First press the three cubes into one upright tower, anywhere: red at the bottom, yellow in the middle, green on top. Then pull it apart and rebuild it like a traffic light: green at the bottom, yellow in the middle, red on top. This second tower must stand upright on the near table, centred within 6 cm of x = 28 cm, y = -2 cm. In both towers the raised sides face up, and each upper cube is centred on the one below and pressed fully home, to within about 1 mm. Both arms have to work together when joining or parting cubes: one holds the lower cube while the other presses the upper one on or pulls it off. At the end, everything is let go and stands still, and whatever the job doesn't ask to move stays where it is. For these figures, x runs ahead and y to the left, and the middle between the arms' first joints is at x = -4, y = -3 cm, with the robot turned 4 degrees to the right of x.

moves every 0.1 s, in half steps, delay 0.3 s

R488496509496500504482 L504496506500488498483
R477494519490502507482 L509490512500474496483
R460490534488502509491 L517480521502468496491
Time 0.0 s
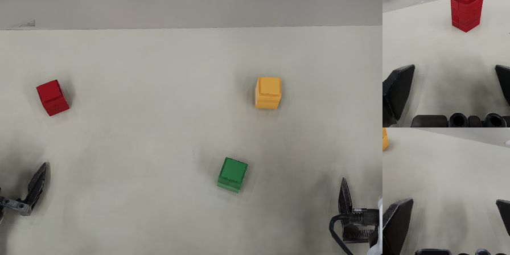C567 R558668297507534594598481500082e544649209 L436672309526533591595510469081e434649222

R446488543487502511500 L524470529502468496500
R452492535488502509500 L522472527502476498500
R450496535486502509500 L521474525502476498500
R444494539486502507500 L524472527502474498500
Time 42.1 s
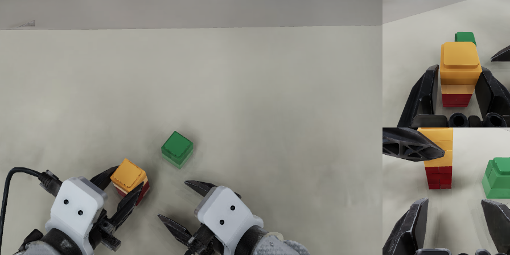C567 R489670290426537556560500580052e545651224 L478661297557530576580500440031e437650219

R482502493 L497532490486500505490
R486502495 L497532488486500505490
R492502496 L497532488486500505490
R496502498 L497532490488500503490
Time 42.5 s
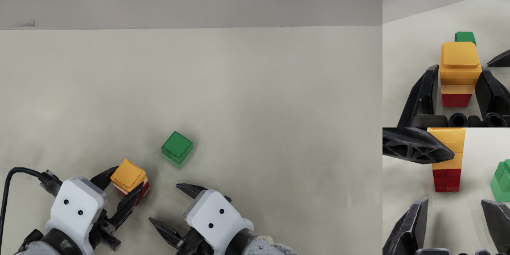C567 R486671289426537556560500580052e543651224 L478661297557530576580500440031e437650219

R496502498 L497532488486500503490
R496502498 L497532488486500503490
R498502498 L497532488486500505490
L497532488486500505490
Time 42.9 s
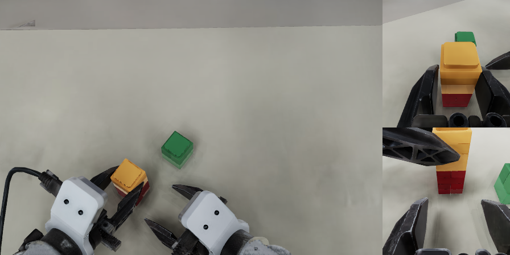C567 R485671289426537556560500580052e543651224 L478661297557530576580500440031e437650219

R498502496 L497532490486500505490
L497532490486500503490
L497532490486500503490
L495532488486500505490
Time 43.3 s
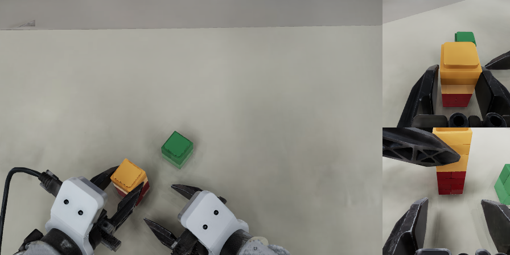C567 R485671289426537556560499580052e542652224 L478661297557530576580500440031e437650219

L497532488488500505490
R483504509498498502500 L500512494494500500490
R465506522 L504492500502502498490
R456510531 L504494498
R454512531 L502504496
R465512524498498498492 L500506498
R477510515498498498492 L500506498
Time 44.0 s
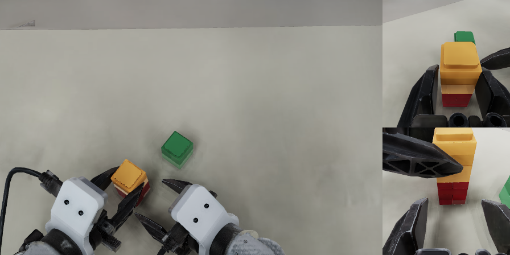C567 R480670293425536555559500581052e539652228 L478661296558531576580499440031e437650219

R490508507498500498467 L500506498
R494502504500500500470 L500506498
R498500504500500500484 L500506498
R500500504500500500484 L502506498
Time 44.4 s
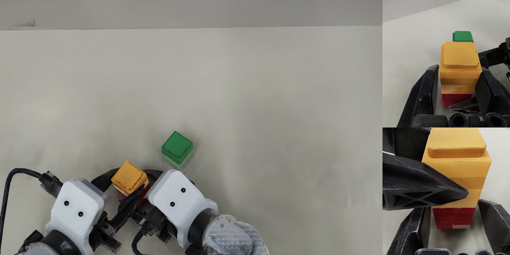C567 R475672296424537554558501581032e536653232 L478661296558531576580499439031e437650219

R500500504500500500484 L502506498
R510528495492502492490 L506486504504502498490
R521556487483504485490 L510466507512502493490
R523560485481504485490 L511462509512502493490
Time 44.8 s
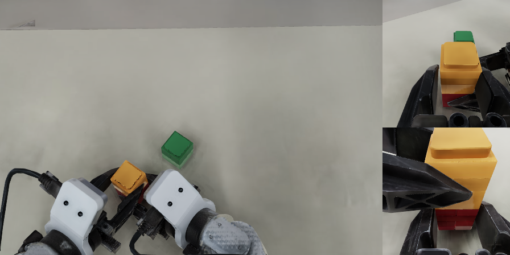C567 R475672296424537554558501581032e535653232 L478661296558531576580499440031e437650219

R525566483479504483490 L515442515521500491490
R529576478475506481490 L519422519529500488490
R529580476473504480490 L521414521533506488490
R531582476473504480490 L513444515520510495490
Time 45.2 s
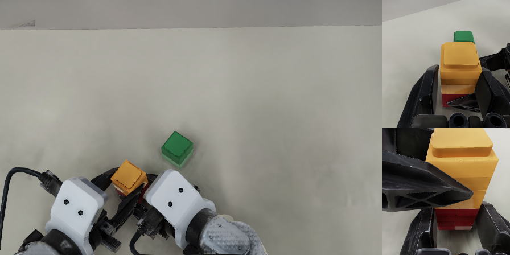C567 R475672296425537554559501581032e535653232 L478660296557531576580499440031e437651220

R527572478477504481490 L506470508510506497490
R523562481479504483490 L502490502504500498490
R515538487487502491490 L474510506494498500490
R506514496494500496490 L449520513490498503490
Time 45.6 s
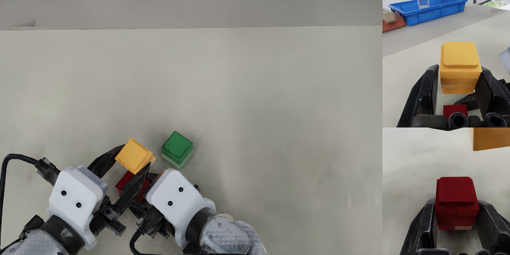C567 R475672296424536554559501581032e535653233 L481648300562515577578504437031e437651222

R506504496498500498490 L441542516486498505490
R506496494498500500490 L449560513486498505490
R506488496502500502490 L459564512490498503490
R527480482500500504490 L478570505488498505490
